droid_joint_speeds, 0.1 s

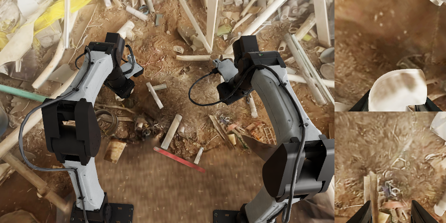R joints 8 109 96 -68 -4 -24, 388 -161 127, 14 10 -99, 54 -84 -1, 38. L joints -3 122 101 -67 2 34, 418 206 63, 3 -3 -100, -60 -80 0, 43. Camera 49 17 801, 38 3 -93, 6 -100 -1

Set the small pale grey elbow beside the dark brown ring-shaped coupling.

[0.00, 0.00, 0.00, 0.00, 0.01, 0.00, 0.60, 0.17, 0.06, -0.26, 0.29, 0.03, 0.19, 1.00]
